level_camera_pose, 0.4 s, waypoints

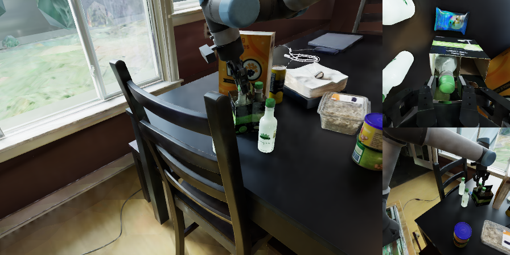R 135 319 727, 31 95 5, -17 0 99, 35. Camera 482, -4 53 84, 100 8 0
R534580432531595505483500599035

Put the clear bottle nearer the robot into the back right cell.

R534571431531595505483500599035
